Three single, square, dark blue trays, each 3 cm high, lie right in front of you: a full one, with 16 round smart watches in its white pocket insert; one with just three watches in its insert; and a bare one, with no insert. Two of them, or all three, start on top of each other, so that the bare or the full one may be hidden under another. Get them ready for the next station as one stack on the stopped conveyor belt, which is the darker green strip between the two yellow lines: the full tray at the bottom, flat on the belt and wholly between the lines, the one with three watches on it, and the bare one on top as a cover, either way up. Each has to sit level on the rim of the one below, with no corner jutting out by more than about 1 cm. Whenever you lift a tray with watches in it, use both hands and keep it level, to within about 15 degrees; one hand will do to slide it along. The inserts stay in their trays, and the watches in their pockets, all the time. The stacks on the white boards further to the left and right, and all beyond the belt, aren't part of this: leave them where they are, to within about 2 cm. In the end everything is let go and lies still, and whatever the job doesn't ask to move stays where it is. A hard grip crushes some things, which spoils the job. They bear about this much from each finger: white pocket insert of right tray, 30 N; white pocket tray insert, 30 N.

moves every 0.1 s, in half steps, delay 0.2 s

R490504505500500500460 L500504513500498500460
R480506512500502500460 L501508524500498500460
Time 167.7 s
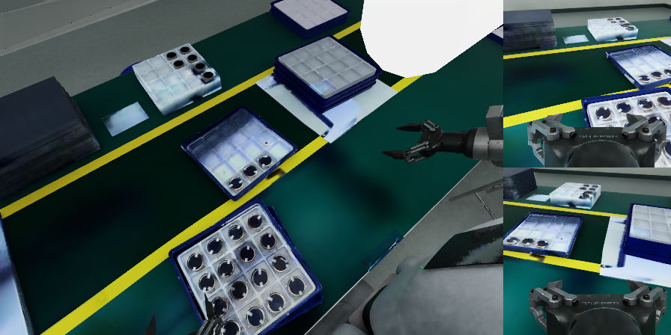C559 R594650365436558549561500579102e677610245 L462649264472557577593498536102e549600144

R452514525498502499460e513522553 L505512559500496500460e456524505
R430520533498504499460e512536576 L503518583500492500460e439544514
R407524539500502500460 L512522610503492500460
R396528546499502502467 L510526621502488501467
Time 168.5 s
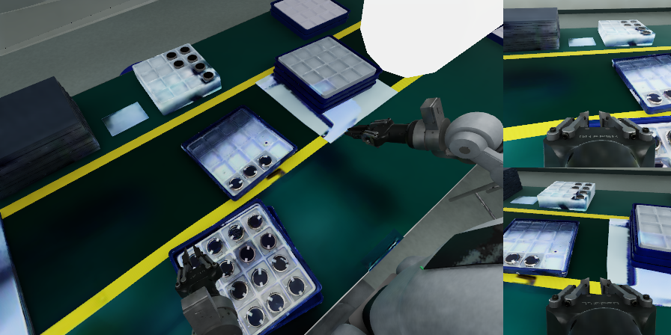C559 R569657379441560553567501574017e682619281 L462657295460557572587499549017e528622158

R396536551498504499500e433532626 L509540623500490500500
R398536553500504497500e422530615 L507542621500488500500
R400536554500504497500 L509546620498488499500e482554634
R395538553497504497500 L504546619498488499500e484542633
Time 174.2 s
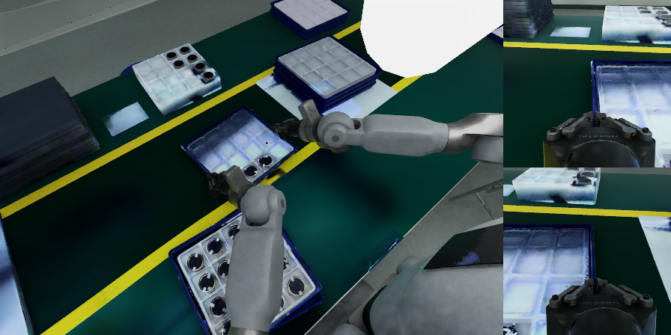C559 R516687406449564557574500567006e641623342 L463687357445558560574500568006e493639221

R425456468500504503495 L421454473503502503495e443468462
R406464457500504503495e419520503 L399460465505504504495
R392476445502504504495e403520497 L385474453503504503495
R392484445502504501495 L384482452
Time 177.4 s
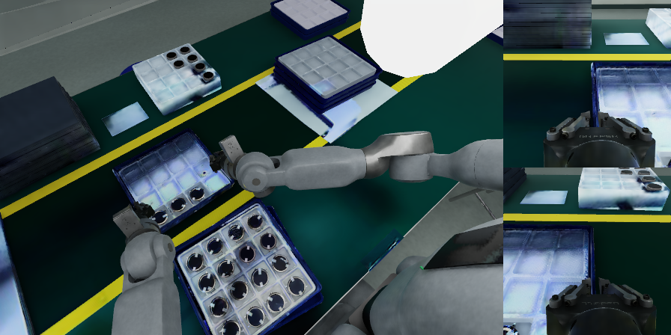C559 R466685376453565560579500562013e591628335 L408684332450558565579500561014e468617196

R498436512492504494500 L542442438
R507446498488504493500 L567458418500504503500
R516458484486504491500e493470530 L576462413
R530472465486504491500e503474531 L581474407
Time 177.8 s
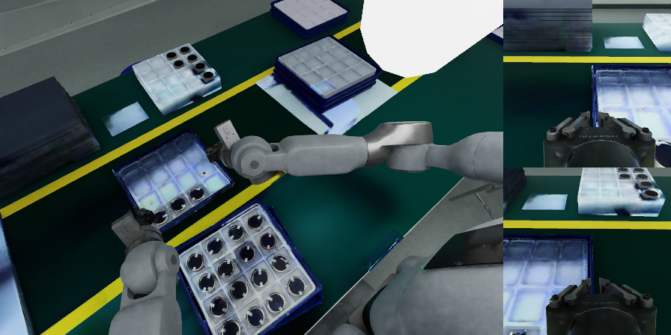C559 R466674376457570557579499561014e590624339 L415676322450558564579500561014e468610186

R541472461489504491500 L585476409502504501500e513418414
R554484439486502491500 L584480406e509404424
R563490425485502490500 L581482404502504501500
R573496410485502490500e526476538 L582488409502506501500
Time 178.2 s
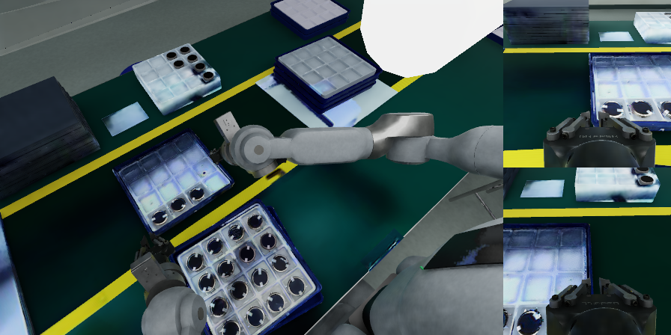C559 R473670367464579550581500559014e590620343 L431673302451558565580500560014e468594168

R576494404486504491500e510380613 L580492411
R581490414492502491500 L575496417500504500500
R580486426498498490500 L572498424
R583498411492498491500e482396550 L568502426498506499500
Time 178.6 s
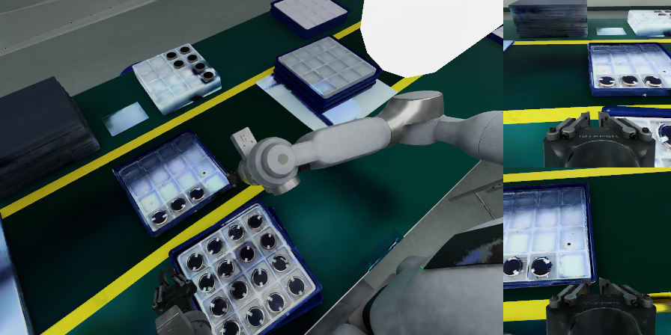C559 R488671346471588539583502556014e593611352 L446671282452557567581500559014e462568165

R582500409494500492500e474410533 L566506428e467458558
R578504417495500493500 L557508436
R574508413494500492500 L553510440
R562512427494500492500e472466502 L540508453500502500500
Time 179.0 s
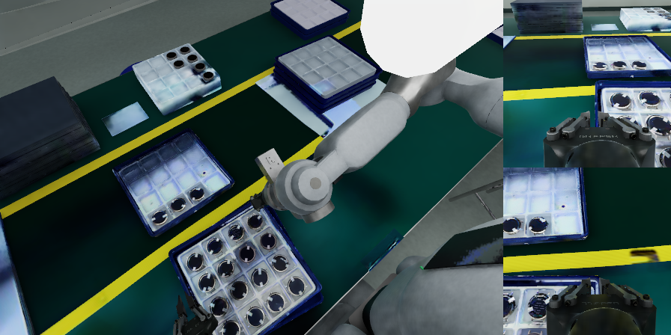C559 R505672327477591533583501555014e589592362 L459672267454557568583500556014e454555176

R546510445497498495500e476474501 L532510462
R533510467 L518508476
R521508481498500499500 L510508482
R510504495e489478504 L502502494
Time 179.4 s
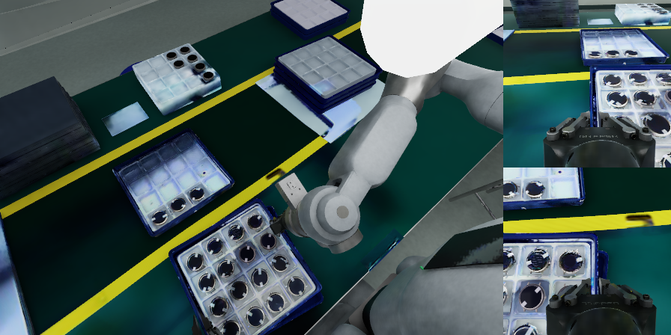C559 R516675313481594529583500555014e585588362 L468674257455557568584500555014e455557175

R504502501e489476504
R501494508 L496496502
R502496507 L496496502
R503498505 L496498502
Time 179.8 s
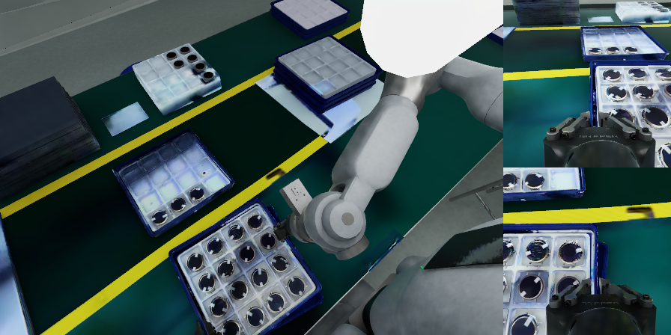C559 R518676310481594528583500555014e583586362 L469675255455558568583500555014e456558173

R503498505 L497498503
R502498504
hold
hold
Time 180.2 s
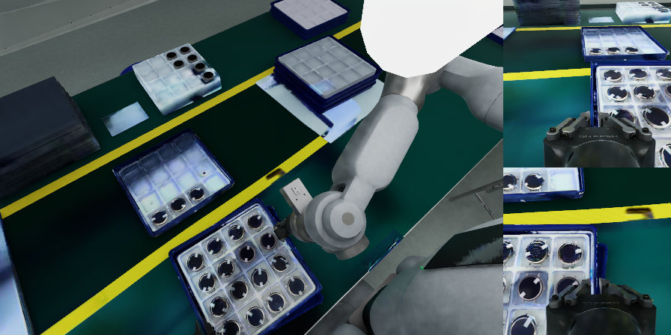C559 R518675311481594528583500555014e583585362 L468675255455557568583500555014e456558173

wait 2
R503500497 L498500499
R504498495500502500500 L497500497500502500500
R505498494e479464500 L498502496
R504498493e473454501 L498504493
R499498502 L500506494
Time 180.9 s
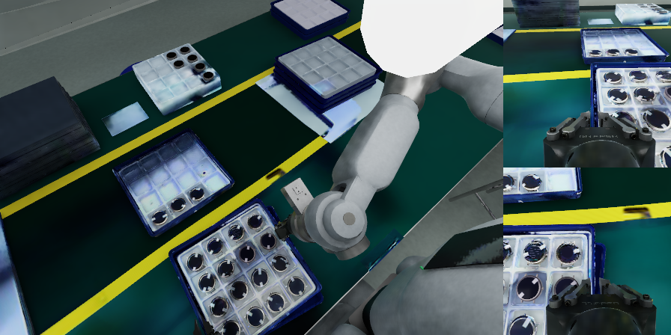C559 R519675310482594528584500554014e583584362 L468674256455557569584500555014e455557174

R500504500 L501506496
R498508499e487482497 L501508496
R498510499e484480497 L501512498
R496508505 L500512500
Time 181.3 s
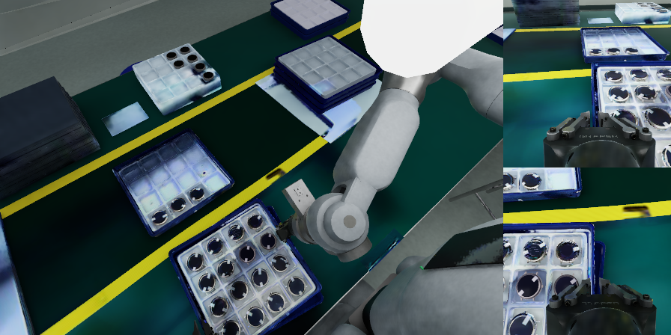C559 R519675310482594529584500554014e580579362 L468675255455557569584500555014e455557175

R499510502 L498508499
R499510502 L498508499
R498510499 L497508500
R498510499 L497508500
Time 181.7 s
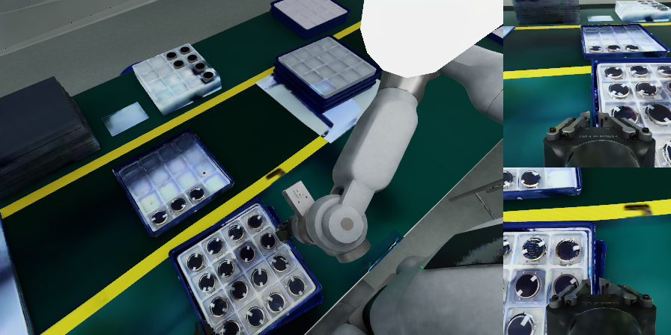C559 R519677310482594529584500554014e578577362 L468677255455557569584500555014e457559171

R498510499 L499506502
R498506499e493496496 L499504502
R498504499e493494496
hold
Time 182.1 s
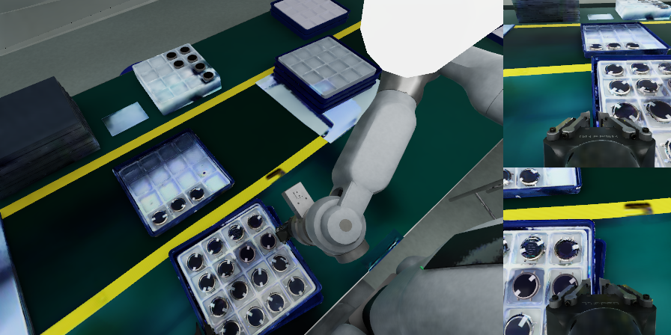C559 R519678310482594529584500554014e578578362 L468678255455558568584500555014e458561169

hold
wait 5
R498504499500502500494 L500504500500502500494
R498508499500502500494 L500506500500502500494
R500510500 L500506500
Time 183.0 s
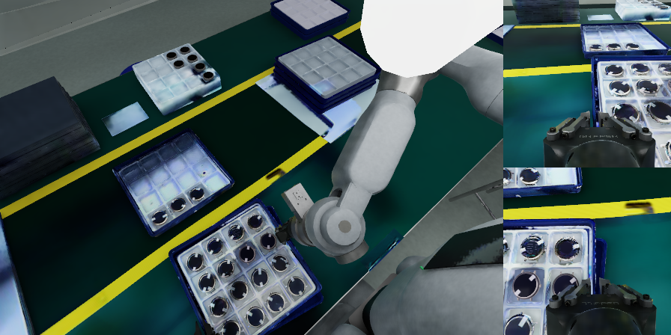C559 R519679310481594529584500554013e577577362 L468679255456557569584500554013e459561169

R501510498 L500504500
R500504497
R500502497
R500502500500500500492 L500500500500500500493
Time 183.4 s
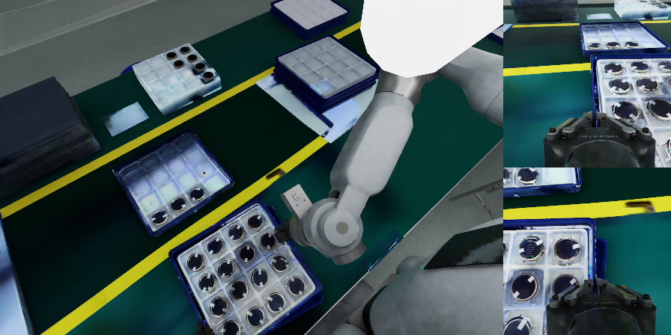C559 R519680310482594529584500554008e577578361 L468680255456557569584500554007e459562168

R500500500500500500492 L500500500500500500493
R498500499500500500495 L500500500500500500495
R498500499500500500495 L500500500500500500495
R498500499500500500495 L500500500500500500495
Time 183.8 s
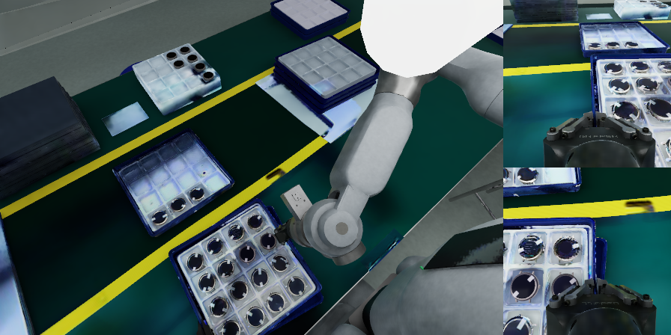C559 R519680310482594529584499554006e577578361 L468680255456557569584500554006e459561168

R500492500 L500490500
R500482500 L500482500
R501458508 L502460510
R502438520 L504442519
R501436551 L507438550
R505442575500498500495 L511444574501498498495
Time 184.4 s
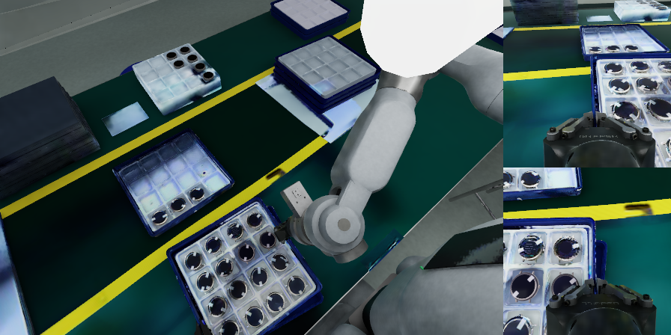C559 R518675311482594529584500554006e579575362 L467674256456558569584501554006e455557174

R503454602 L508454599e526524451
R503464615502498501495 L508466611503498500495e570586383
R500476621 L506474617
R496482622 L502476619506494500495
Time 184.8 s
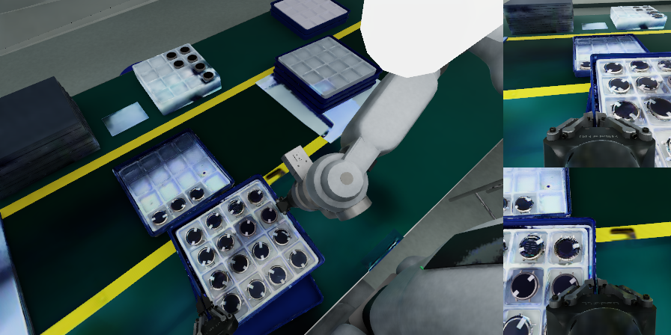C559 R519666326482594528583499555006e591567369 L469666271456559568584501554006e457559174

R498488624502500501494 L502482619506494500495e609710479
R499490625e576500509 L503484623506496500495
R499492625502500501495e569510506 L502488622
R499496622 L503492620
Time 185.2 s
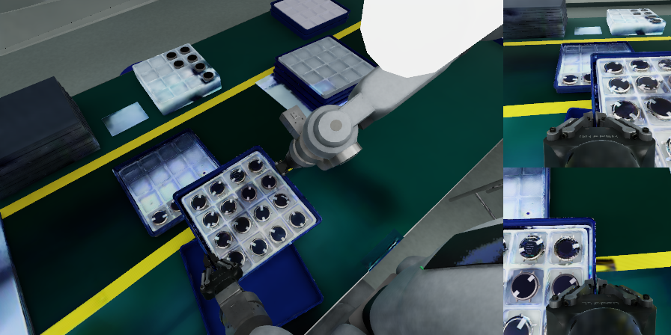C559 R519664351482594528582499557006e607562372 L471664294454559566583501556006e479597159

R499500619499500502495 L503496618503498503495
R497498621 L503496618
R499500622502500501495e530516499 L506500617503498500495
R499500622e523520498 L504502616
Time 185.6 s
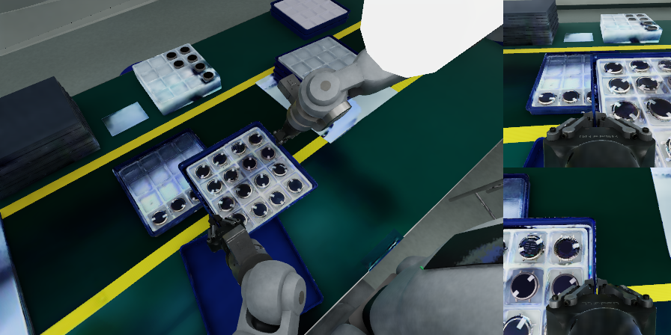C559 R520665375481594527581499558006e617563373 L471665318453559566582501558006e487624179

R500506621499500502495 L504506616503496500495e492536624
R500506621 L504508616e486520625
R500508621502500501495 L504510616
R499512619 L504514613502498501495
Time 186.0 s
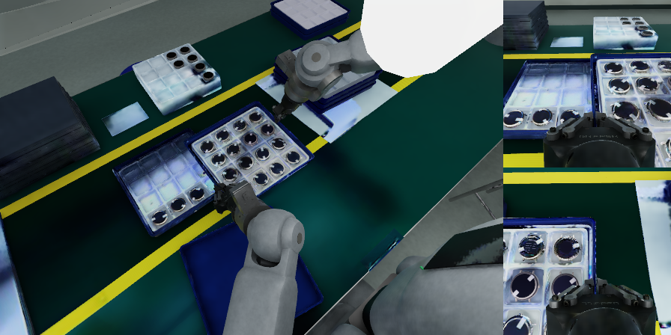C559 R520667396481594527580499560006e620565373 L473666338452559565581500559006e490635201

R500520618 L505522612
R500526615500500500495 L504528610500498500495e498490611
R500536599 L504538595e493482596
R500542587 L504542582500498503495
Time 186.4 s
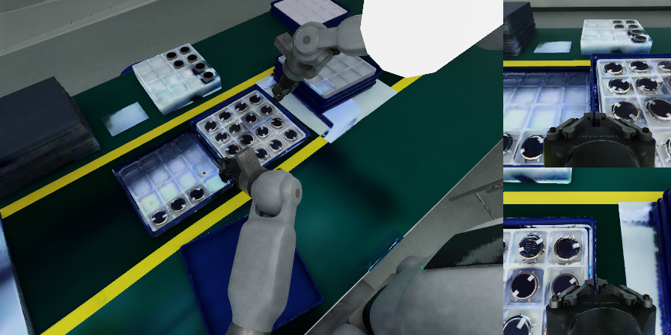C559 R520671423480594527579500561006e614567373 L474671364451558565580500560006e492638226

R501546558 L502550554
R501542540 L502550535
R496538517e465512492 L497540516e490490518
R496530507e471502494 L499530507e485490511
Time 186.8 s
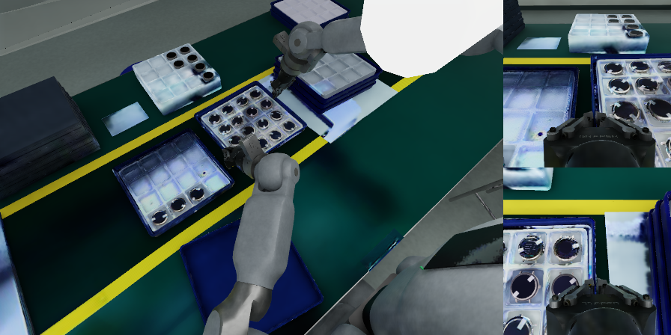C559 R521681437480594527579500561006e603569371 L475680378450558564579500561006e493636240

R493512505 L496512505
R495504503 L496506505
R497500503
R496498502
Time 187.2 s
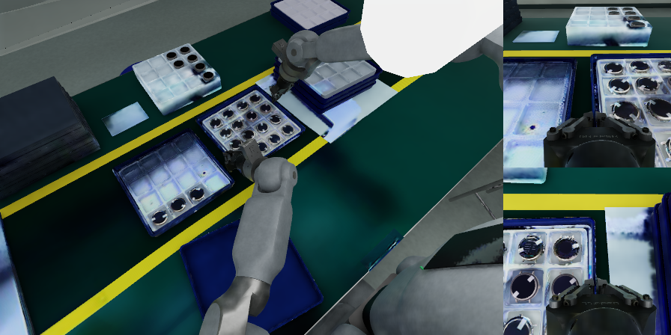C559 R521687438480594527579499561006e598571370 L475686379450558564579500561006e492635242

R496498502
R496498502
R497498500e494490500
R497496500e494490500
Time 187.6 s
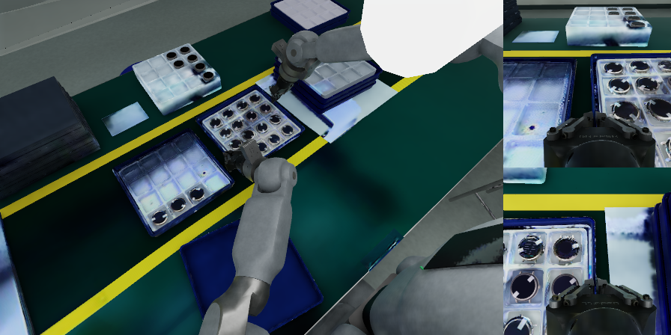C559 R520687439480594527579499561006e598572370 L474687379450558564579500561006e492635242

R499496502
hold
hold
R499498502500498500514 L500498500500500500514
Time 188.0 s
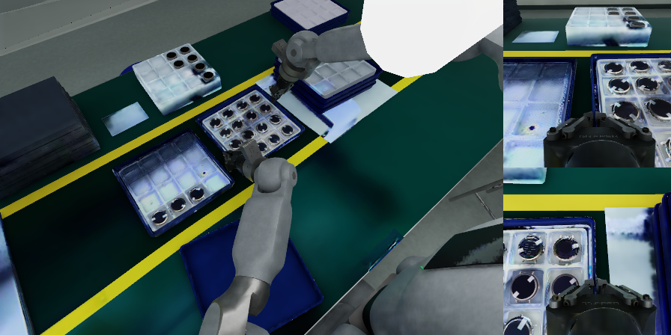C559 R520687439480594527579500561006e597571370 L474687379450558564579500561006e492635242

R499498502500498500510 L500498500500500500510
R499498502500500500507 L502500501500500500507
L503504497
L503504497
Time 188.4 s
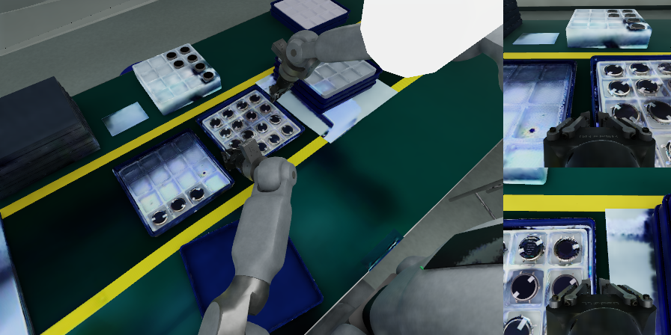C559 R520687439480594527579499561014e597571370 L474686380449557565579500561015e492635242

L503504497
R500496497 L503498497
R500490497 L503492497
R501482498 L503484500
R501480498 L500478500
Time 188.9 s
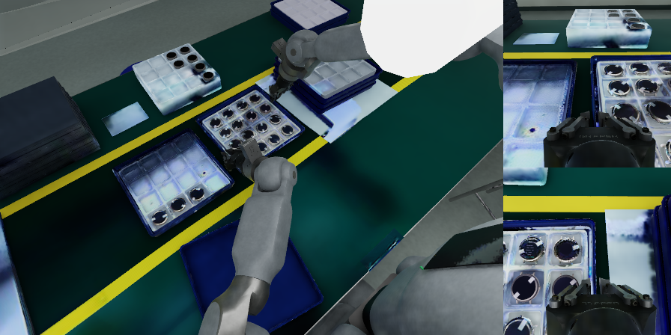C559 R520686439480594527579499561014e597570370 L474686380449557564579501561015e492635242

R500464497e502460504 L494462498
R497450495e505448504 L485446496e470484498
R476450472504498501500 L458444478e451478477
R451462440505500504500 L434452460
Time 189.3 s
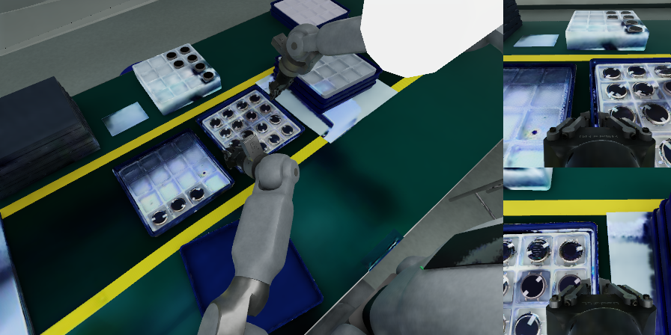C559 R519681438479594527579500561014e598565371 L475681379450558564579500561015e490634241

R431482408503498503500 L411472438
R417488396505498504500 L402482433
R413498390503496505500 L399494428
R414504391503496505500 L400496429
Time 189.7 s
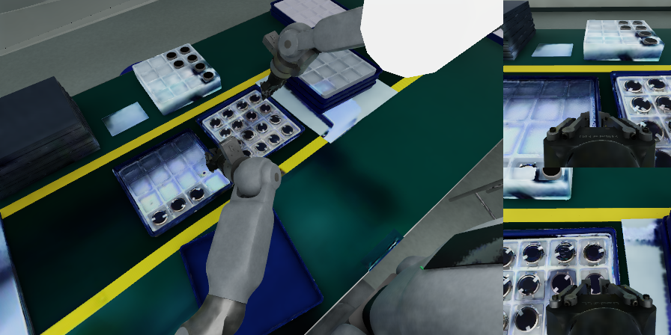C559 R509674427478592531580499560014e597559371 L460673370450558565579500561015e479629232

R416508395505498504500 L399502428
R417514391505498504500 L397504426
R417518391505498504500e457558482 L397508426
R418520392505500504500e457570480 L397510429
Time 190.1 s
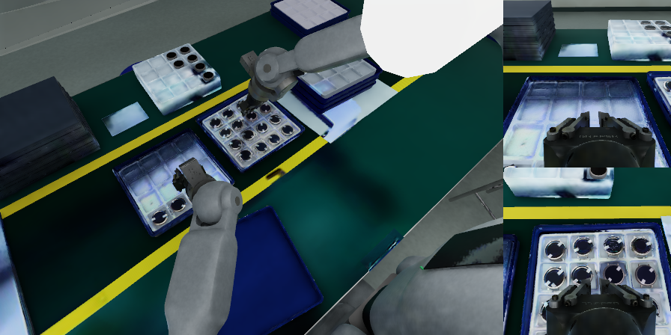C559 R493673409475590535580499560014e590559369 L442674357450558565579500561015e471624217

R420526393500500506500 L399516431500500500500
R424524401502498504500 L402520430e491474445
R442522430e458554470 L418522442e499486460
R456524444503500503500e471560473 L435522453
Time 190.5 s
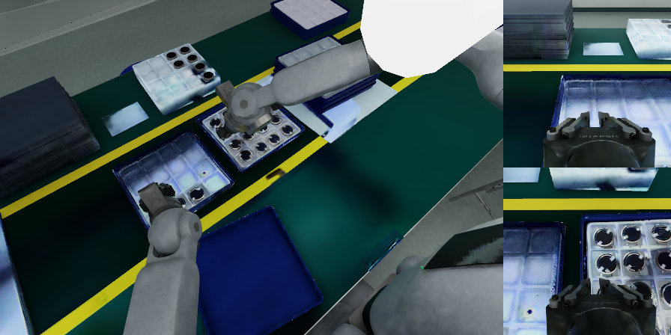C559 R475677386471588538580500561014e578570363 L420676341451557566580499560015e464615202

R473524464 L458516470
R485518477 L468514479
R495508496 L486508491
R500504503e504514498 L492502494
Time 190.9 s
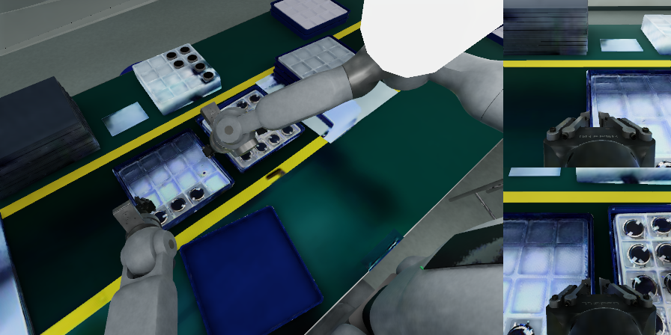C559 R466681375470587539579500561014e571578358 L409680333451558565580500560015e464612197

R502502501e506514500 L495500496
R503504500 L495500496
R506504505 L495498496
R506504505 L497498497
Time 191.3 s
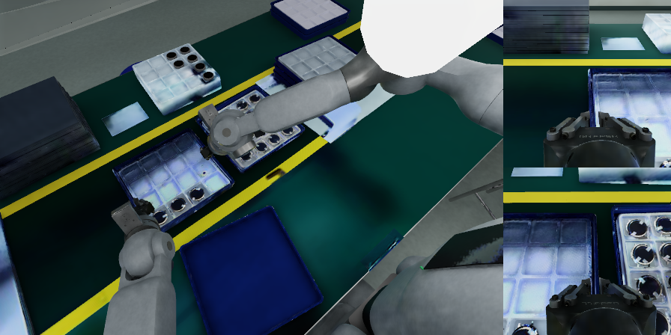C559 R465681374470587539579500561014e571579357 L409681333451558565580500561015e464612197

R503504503 L497500500
hold
hold
hold
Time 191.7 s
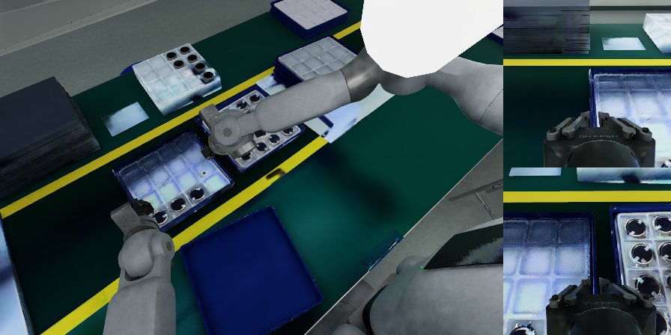C559 R466681375470587539580500561014e571580357 L408681332450558565579500561015e464612197

hold
R503506500 L498508496
R506510500 L498514493
R506512500 L501518493
R504512501e508524499 L501516496
R503512500e508526496 L504514498
